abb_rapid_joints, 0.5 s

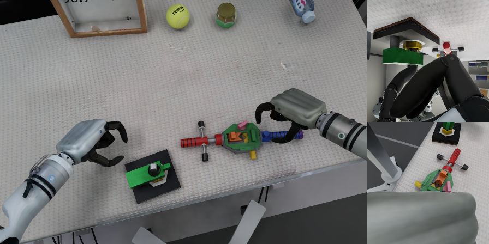R joints 22 -70 16 -104 -77 35 -13, 323 -186 69, -27 64 -72, 92 38 -1, 47, tips -19 91 117, -33 130 136, -29 87 77, -41 86 60, -60 81 54. L joints -34 -75 -8 -89 94 39 -26, 349 157 82, -33 -81 -49, 93 -38 0, 32, tips 18 93 114, 42 119 139, 36 84 80, 49 85 63, 64 81 53. Camera 154 62 770, 31 -8 -95, -22 -98 0
T_ROB_R: MoveAbsJ [22.3,-70.3,16.1,-104.2,-77.0,34.7,-12.6], vmax, fine, tool0;
T_ROB_R: g_MoveTo 47.4;
T_ROB_R: Set_thumb [-19.0,90.8,117.5];
T_ROB_R: Set_index [-32.8,130.2,135.9];
T_ROB_R: Set_middle [-28.7,87.0,77.5];
T_ROB_R: Set_ring [-40.9,86.0,60.1];
T_ROB_R: Set_little [-59.9,80.6,54.3];
T_ROB_L: MoveAbsJ [-34.0,-75.4,-8.5,-88.5,93.6,39.2,-26.2], vmax, fine, tool0;
T_ROB_L: g_MoveTo 32.3;
T_ROB_L: Set_thumb [17.5,93.0,113.6];
T_ROB_L: Set_index [41.8,119.1,138.7];
T_ROB_L: Set_middle [35.5,84.2,80.4];
T_ROB_L: Set_ring [48.6,85.4,63.4];
T_ROB_L: Set_little [64.1,81.1,53.1];

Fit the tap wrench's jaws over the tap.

T_ROB_R: MoveAbsJ [17.8,-72.9,15.6,-105.9,-69.8,40.4,-20.5], vmax, fine, tool0;
T_ROB_R: g_MoveTo 47.0;
T_ROB_R: Set_thumb [-18.9,90.9,117.3];
T_ROB_R: Set_index [-32.8,129.7,135.8];
T_ROB_L: MoveAbsJ [-37.2,-80.0,-6.3,-77.5,98.5,41.0,-35.3], vmax, fine, tool0;
T_ROB_L: g_MoveTo 40.0;
T_ROB_L: Set_thumb [17.5,93.1,113.5];
T_ROB_L: Set_index [41.8,118.9,138.6];
T_ROB_L: Set_little [64.2,81.1,53.2];
